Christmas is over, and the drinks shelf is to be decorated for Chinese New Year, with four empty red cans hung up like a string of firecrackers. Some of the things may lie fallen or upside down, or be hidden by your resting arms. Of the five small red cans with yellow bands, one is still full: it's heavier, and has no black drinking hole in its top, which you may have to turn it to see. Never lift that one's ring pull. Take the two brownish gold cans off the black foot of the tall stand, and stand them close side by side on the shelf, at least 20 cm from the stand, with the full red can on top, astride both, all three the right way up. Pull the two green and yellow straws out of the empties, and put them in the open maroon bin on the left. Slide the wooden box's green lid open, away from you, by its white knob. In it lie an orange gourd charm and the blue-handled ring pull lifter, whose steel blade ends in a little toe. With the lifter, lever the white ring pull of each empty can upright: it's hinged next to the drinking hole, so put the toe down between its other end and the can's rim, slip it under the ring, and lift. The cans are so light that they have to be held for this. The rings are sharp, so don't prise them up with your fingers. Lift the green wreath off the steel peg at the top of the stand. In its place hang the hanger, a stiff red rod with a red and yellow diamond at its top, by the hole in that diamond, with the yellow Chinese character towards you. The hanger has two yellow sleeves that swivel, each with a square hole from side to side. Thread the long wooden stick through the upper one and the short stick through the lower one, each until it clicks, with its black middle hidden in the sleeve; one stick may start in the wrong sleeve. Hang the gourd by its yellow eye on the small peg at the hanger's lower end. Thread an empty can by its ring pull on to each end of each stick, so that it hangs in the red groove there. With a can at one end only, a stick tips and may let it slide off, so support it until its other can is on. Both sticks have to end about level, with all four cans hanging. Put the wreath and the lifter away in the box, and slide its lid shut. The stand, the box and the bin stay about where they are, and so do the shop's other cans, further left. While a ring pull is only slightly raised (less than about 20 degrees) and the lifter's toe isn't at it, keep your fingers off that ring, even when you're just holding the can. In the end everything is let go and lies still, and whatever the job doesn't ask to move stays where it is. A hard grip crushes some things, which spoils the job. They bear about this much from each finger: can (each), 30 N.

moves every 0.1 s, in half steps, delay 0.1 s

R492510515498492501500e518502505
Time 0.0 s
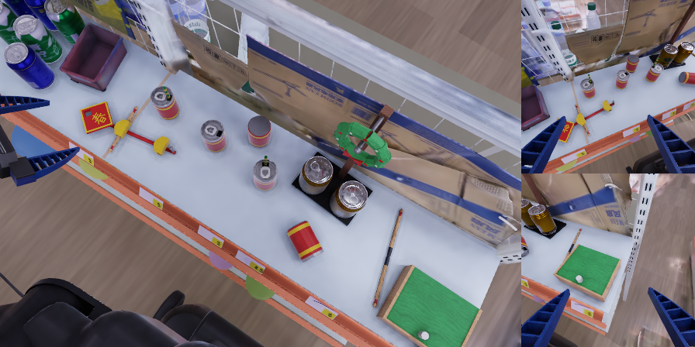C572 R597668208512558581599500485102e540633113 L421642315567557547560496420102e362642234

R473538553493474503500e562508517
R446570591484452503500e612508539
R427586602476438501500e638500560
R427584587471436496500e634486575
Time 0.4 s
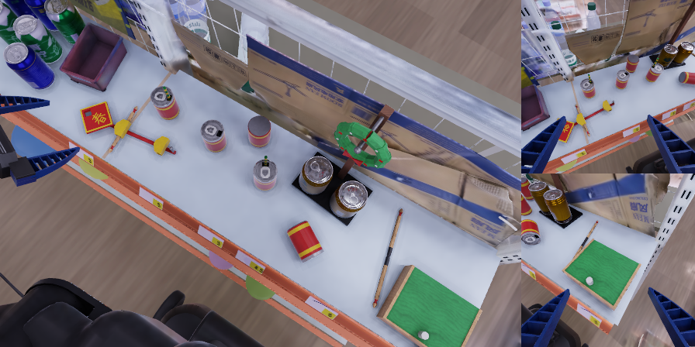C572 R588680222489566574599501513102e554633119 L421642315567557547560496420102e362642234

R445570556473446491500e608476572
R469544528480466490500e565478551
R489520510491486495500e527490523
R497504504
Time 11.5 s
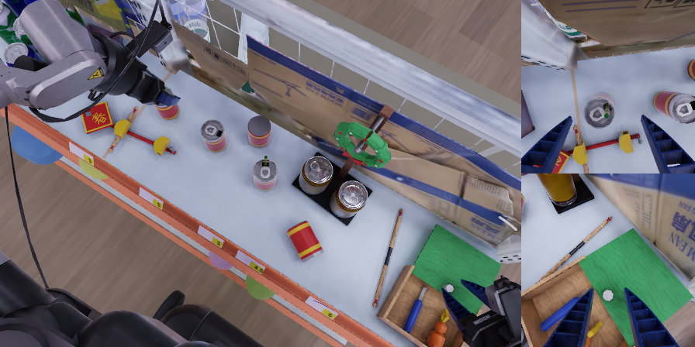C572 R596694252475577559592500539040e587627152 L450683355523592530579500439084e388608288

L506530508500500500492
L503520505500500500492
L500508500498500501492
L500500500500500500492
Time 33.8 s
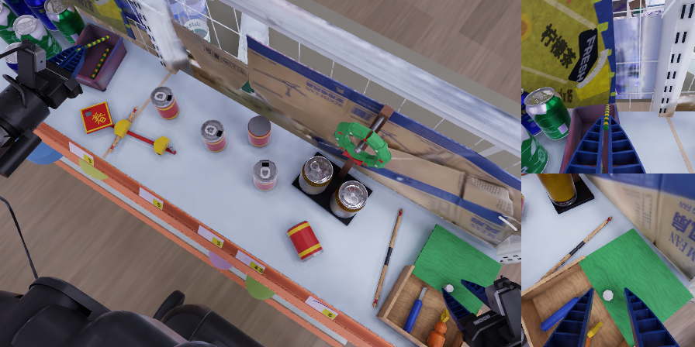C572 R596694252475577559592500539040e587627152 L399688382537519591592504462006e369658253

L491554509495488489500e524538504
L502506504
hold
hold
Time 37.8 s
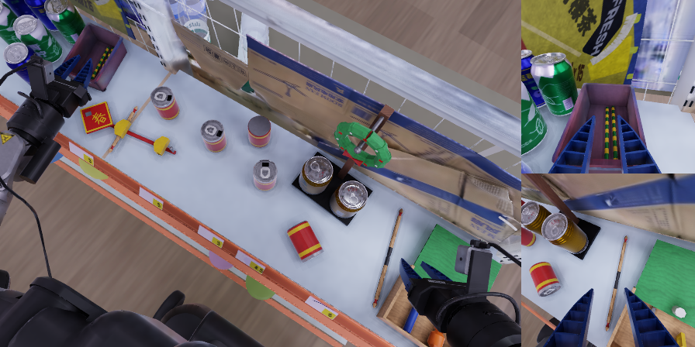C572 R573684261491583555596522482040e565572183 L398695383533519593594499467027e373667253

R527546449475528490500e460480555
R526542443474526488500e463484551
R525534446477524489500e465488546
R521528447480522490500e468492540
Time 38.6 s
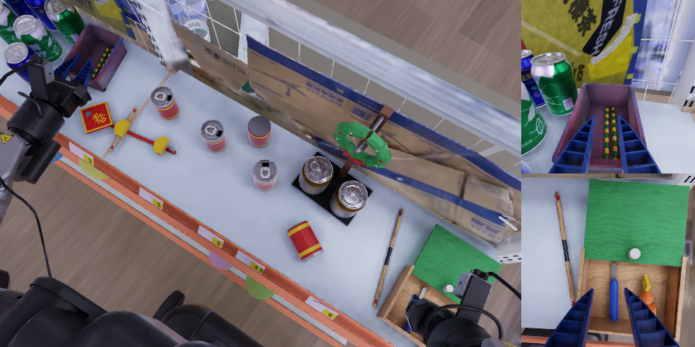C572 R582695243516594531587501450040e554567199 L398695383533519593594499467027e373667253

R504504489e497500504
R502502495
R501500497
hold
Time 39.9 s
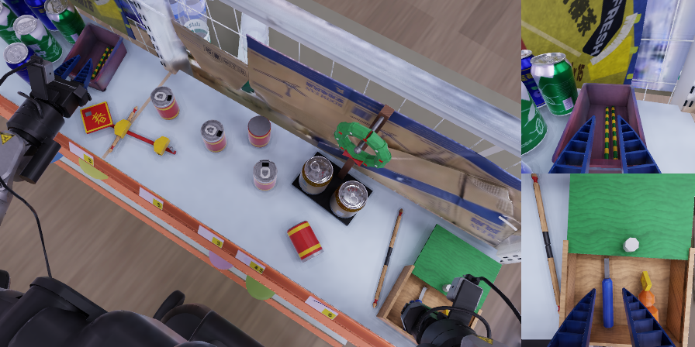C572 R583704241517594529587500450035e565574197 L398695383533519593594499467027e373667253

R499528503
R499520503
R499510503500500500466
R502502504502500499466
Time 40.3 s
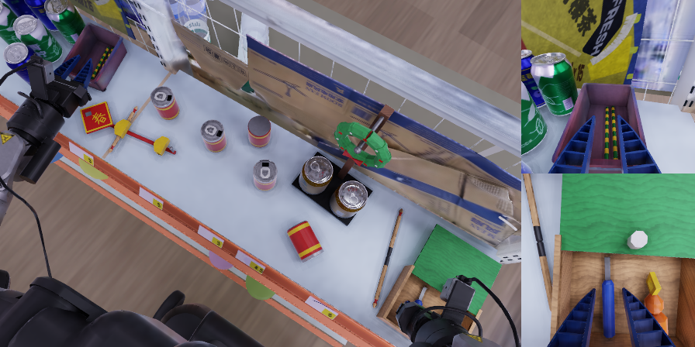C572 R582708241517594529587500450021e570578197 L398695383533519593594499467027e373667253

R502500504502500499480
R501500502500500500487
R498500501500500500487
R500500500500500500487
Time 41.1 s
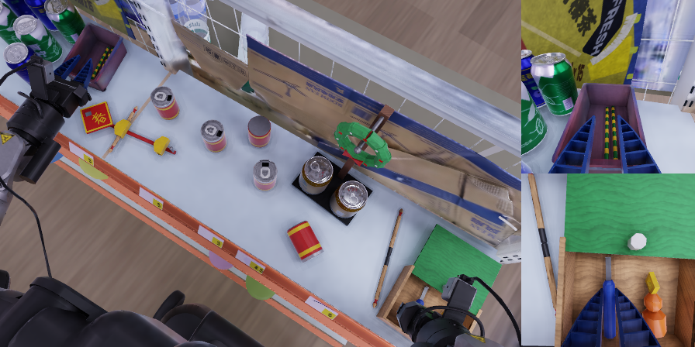C572 R582705241517594530587500450014e566575197 L398695383533519593594499467027e373667253

R504468500
R503466501
R504466500
R504474500
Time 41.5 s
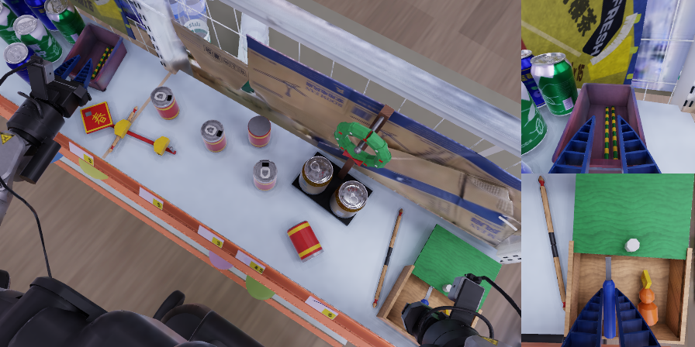C572 R582699242517594530587500451014e559570199 L398695383533519593594499467027e373667253

R504486498
R502494499
hold
hold
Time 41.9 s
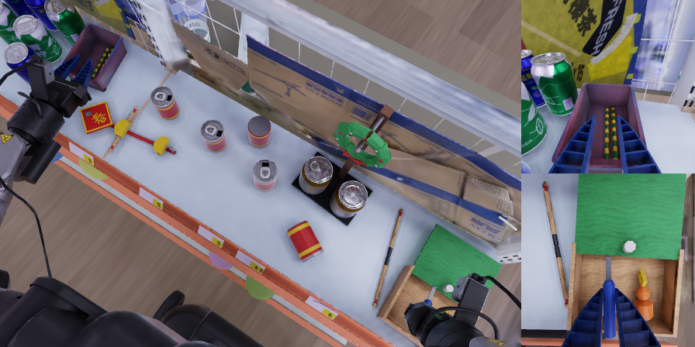C572 R583697241517594530587500450015e555568199 L398695383533519593594499467027e373666253

hold
L532480489499510489500e496494495
L607432455494534470500e486482489
L659394420491554458500e480474485
L631408423492548470500e483476488
L556460459497522488500e493488495
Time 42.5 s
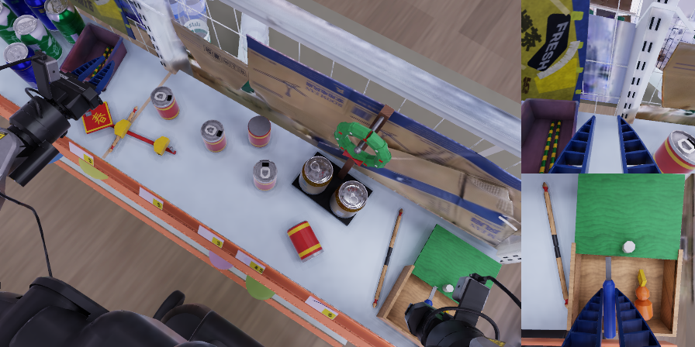C572 R583697241517594530587500450015e555568199 L423679370562513577578475442027e371664251

L509490491
hold
hold
hold
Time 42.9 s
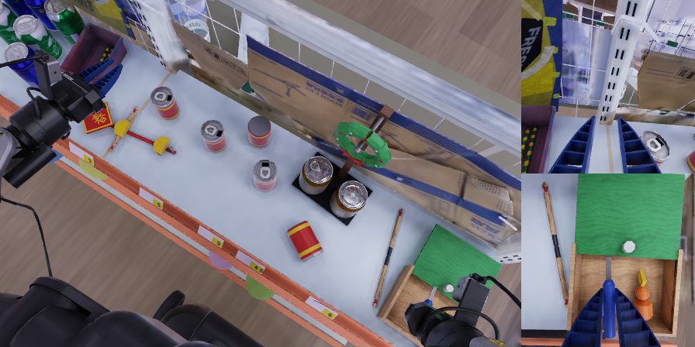C572 R583697241517594530587500450015e555568199 L425678369564512576576475440027e370663251

L507498501500502500500e502502504
L530500497499508498500e507506510
L561500493500516496500e511512519
L592502484499522494500e518516529
L619500475499530494500e523520538
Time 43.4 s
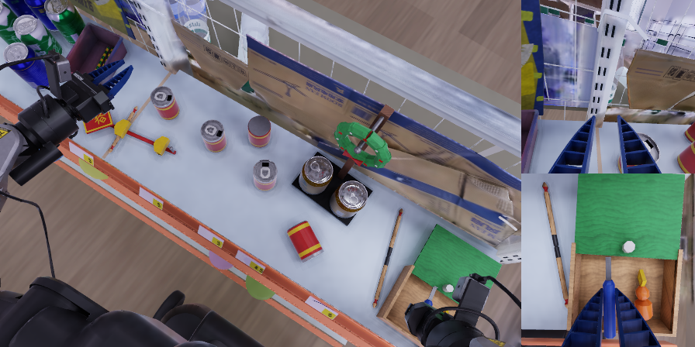C572 R583697241517594530587500450015e555568199 L435679367571511570570473434027e373665255

L647494464502538495500e530522548
L665488451502542495500e538522555
L679482433502548495500e543520561
L687476414505554496500e551516569
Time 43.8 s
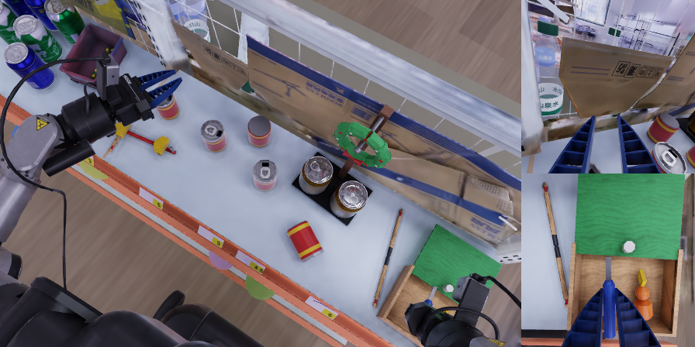C572 R583697241517594530587500450015e555568199 L468677357589508546546471416027e380669265

L685472397506558499500e557510572
L680468377509562505500e564502576
L669468362512564507500e569494578
L651472349516566510500e573484578
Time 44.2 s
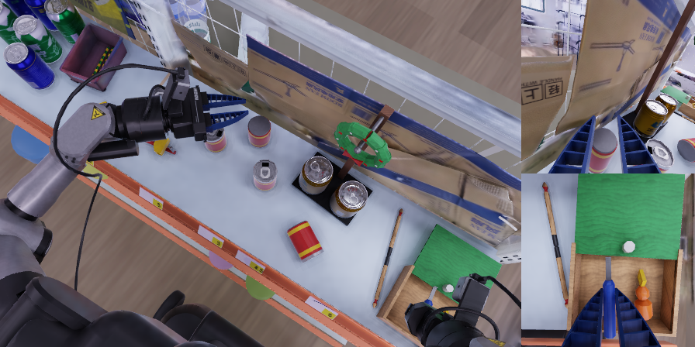C572 R583697241517594530587500450015e555568199 L503672333599509505507476403027e392669279

L629480340520566515500e575474577
L605490340525564519500e577464572
L576502345529562524500e577456567
L551512357531560527500e576448561
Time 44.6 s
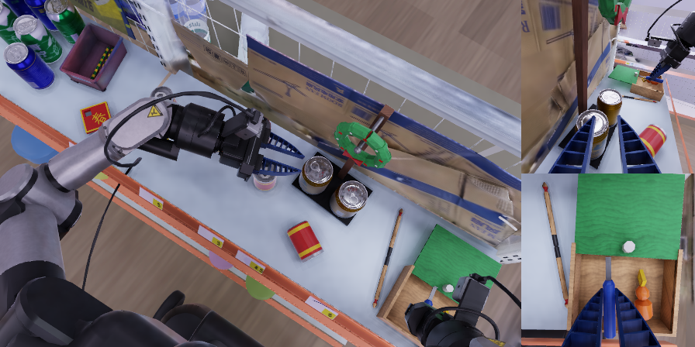C572 R583697241517594530587500450015e555568199 L525671300590525463465489407027e406663293

L529522372534556528500e575440555
L509532395537550531500e571434546
L491540418540546532500e566430539
L479540443540540532500e561428530
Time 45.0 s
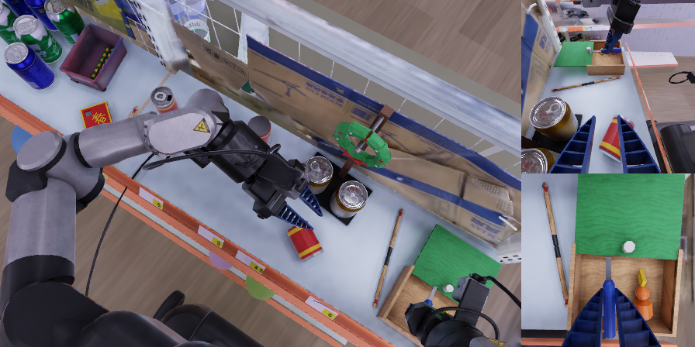C572 R583697241517594530587500450015e555568199 L527678277563554444435498424027e420651302

L471540467541534534500e556428524
L467536487542530531500e550428516
L465530501540524527500e543432510
L465524515537520526500e534438506
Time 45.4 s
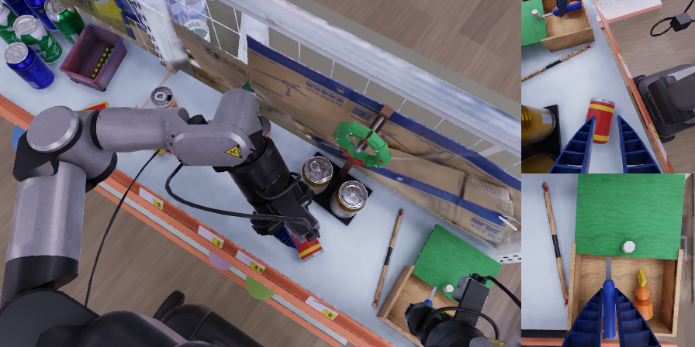C572 R583697241517594530587500450015e555568199 L520686273537580452420501440027e430638306

L467518523534516524500e530444503
L473510527529510519500e522452500
L476506525523508515500e515462499
L484502521518506509500e511470499
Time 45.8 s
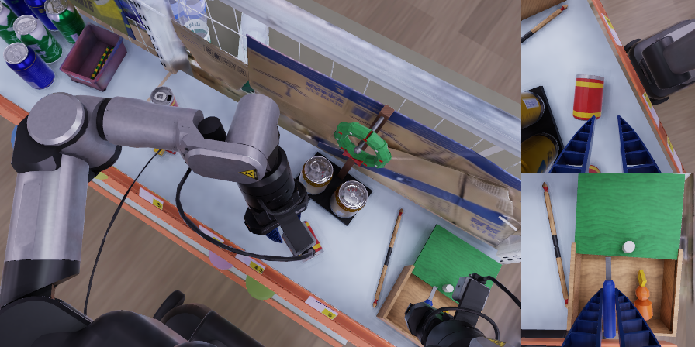C572 R583697241517594530587500450015e555568199 L514689278520592467415500447027e435629306

L492502515512502506500e506482499
L495500509e502492499
hold
hold
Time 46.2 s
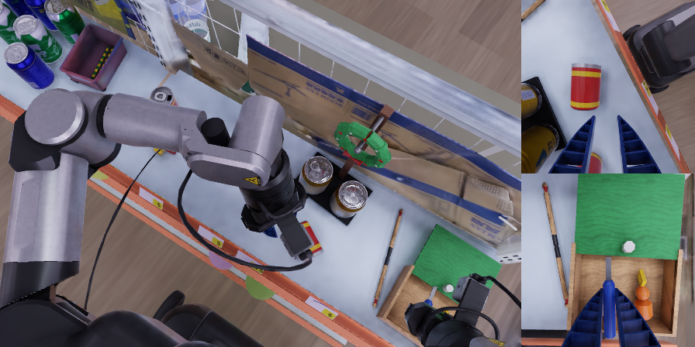C572 R583697241517594530587500450015e555568199 L513689279518594471414500448027e436626306

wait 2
L504498498499502498500e500500500
L508496489496504495500e502500499
L518492478492504493500e504502500
L526488467490508489500e506502499
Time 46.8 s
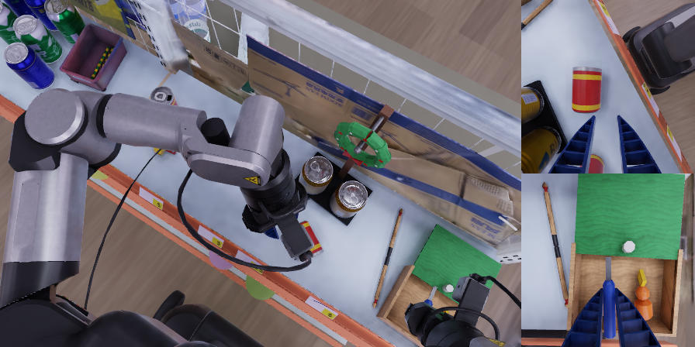C572 R583697241517594530587500450015e555568199 L514688278520593469413501450027e436626306

L535480454488512484500e509502500
L542474444484512481500e511500499
L548466434480514477500e513500498
L552458428478516473500e514502497
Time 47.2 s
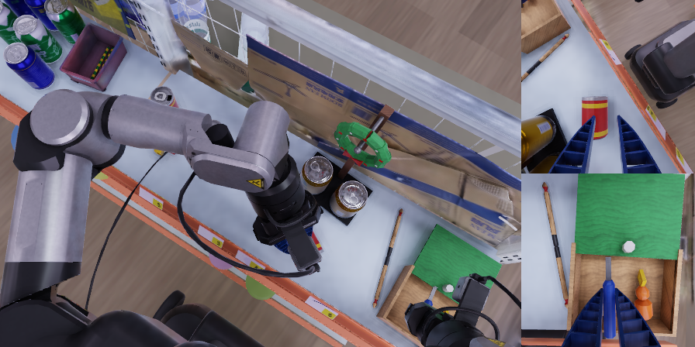C572 R583697241517594530587500450015e555568199 L523683267529585456410509457027e438626306

L557450426477514471500e515502499
L561440424475512468500e519502498
L564430422474512464500e519502498
L565422424473510462500e521502497
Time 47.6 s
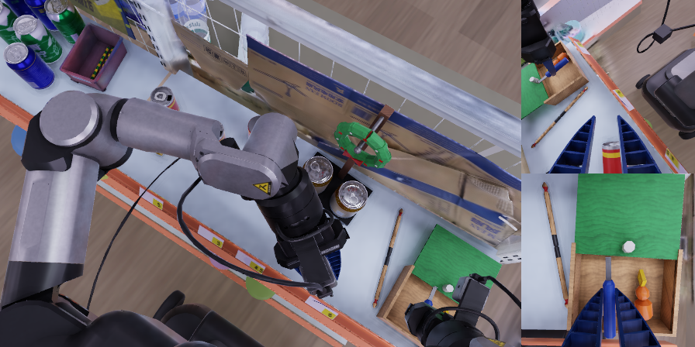C572 R583697241517594530587500450015e555568199 L535671251542567439410524464027e441626305

L568412429473506462500e522502496
L570404437474500459500e522502496
L571398445474496459500e522502496
L570396457474494459500e526502494
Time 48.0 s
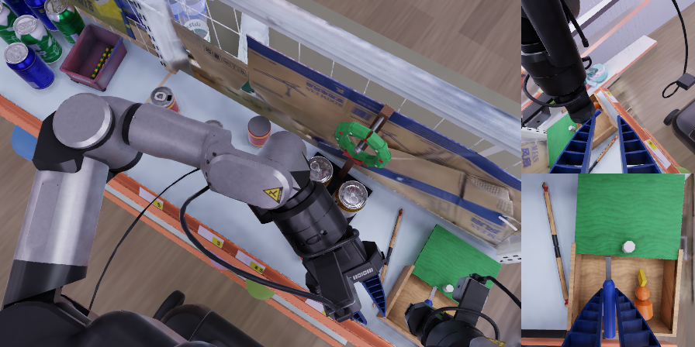C572 R583697241517594530587500450015e555568199 L550651238558539428419542458027e446627305

L571398472475488461500e526502494
L573402489474482466500e525502492
L572408501478476468500e527502491
L573420518480470472500e527502491
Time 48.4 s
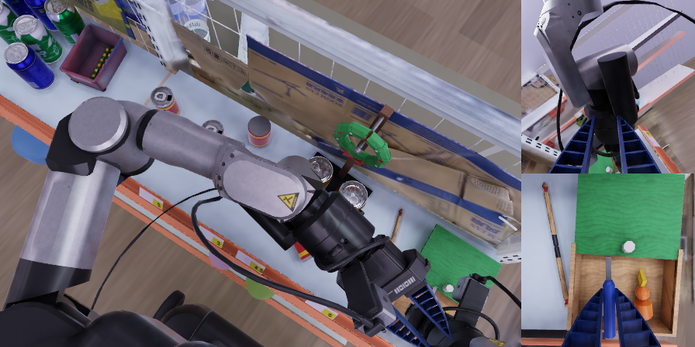C572 R583697241517594530587500450015e555568199 L565630236573509433439552441027e450628303

L569434529482468477500e527502491
L569454542486464485500e528502489
R487504502 L582456563488454488500e533500486
R480506501499494503490 L500500500500500500500
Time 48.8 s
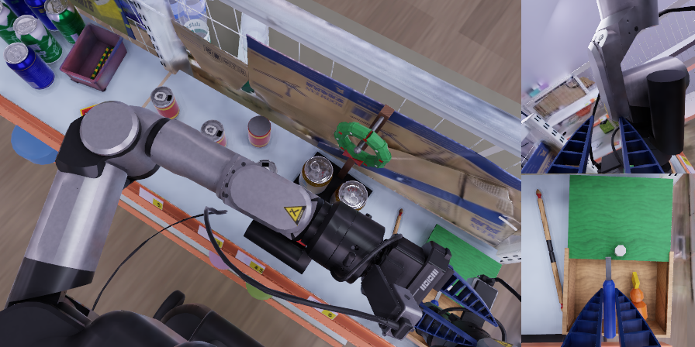C572 R585696241519594530586499449015e555568199 L575623243587495451461552424028e453629303

R485504501 L500500500500500500500
L502504521497492499500
R501500506 L490510512497492499500
R501500506 L490512507e487506504
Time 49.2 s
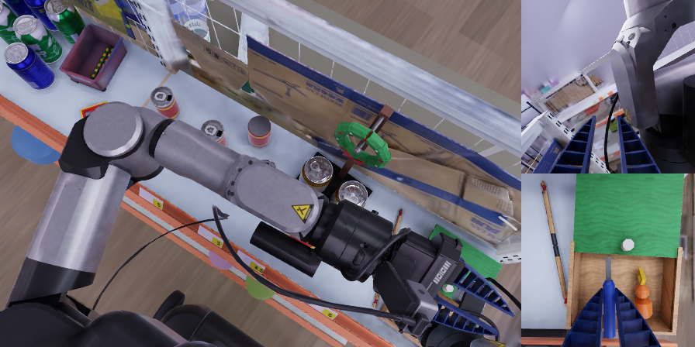C572 R583697241517594529586500450015e555568199 L575623243587495451460552424027e454628302

R502500504 L495504498
hold
hold
hold
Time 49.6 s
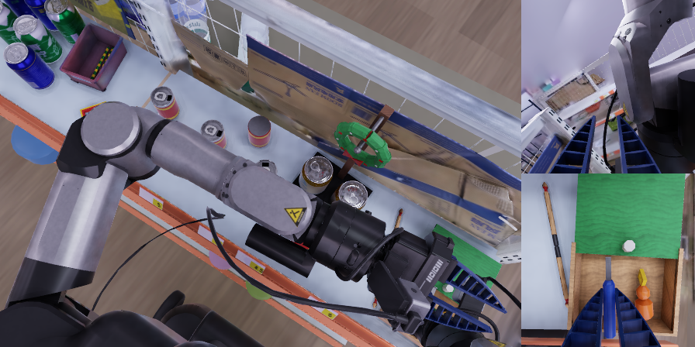C572 R583697241517594530587500450015e555568199 L574623242587495451460552424027e452630303

L494506510
L486510518
L485510523
L488508517
L489508514500500500540
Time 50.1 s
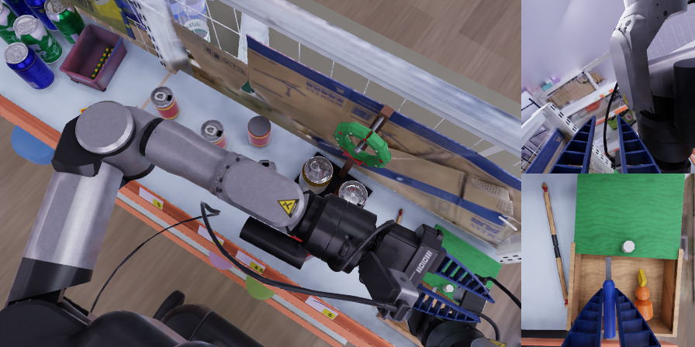C572 R583697241517594530587500450015e556568199 L572625246587495451460552424027e449631304

L487510511500500500540
L488510512500500500540
L489510510500500500525
L492508511500500500513
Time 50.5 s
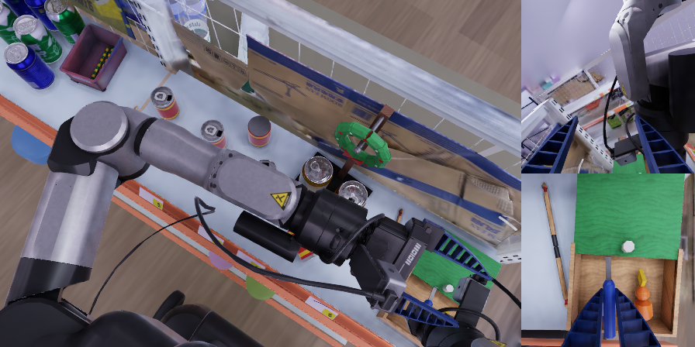C572 R583697241517594530587500450015e556568199 L570627248587495451460552424081e446633304

L491508509
L492506511
L493506508
L495506507
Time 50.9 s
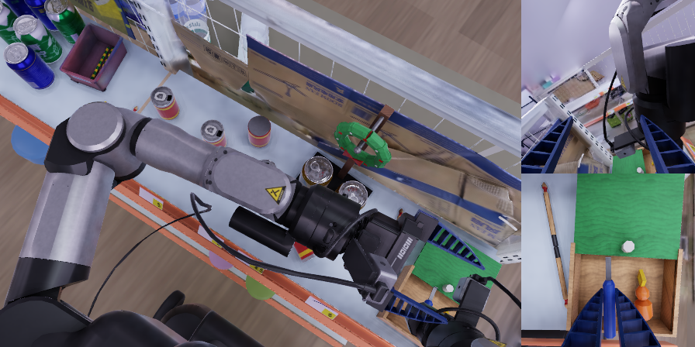C572 R583697241517594530587500450015e556568199 L568629250587495451460551424084e444635305

L494504505
L495504507
L495504504
L495504504
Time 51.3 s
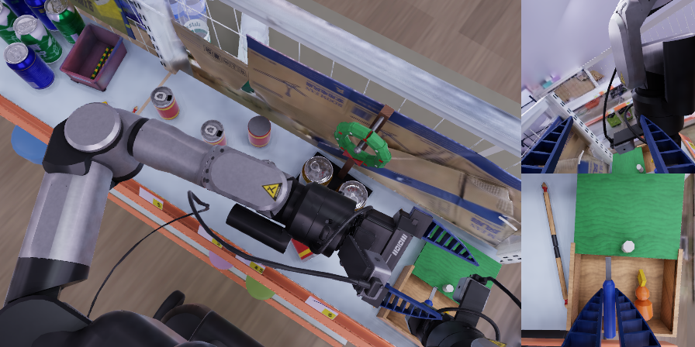C572 R583697241517594530587500450015e556568199 L567630251587495451460551424084e443636305

L495502504
L495502504
L495504504
L495504504
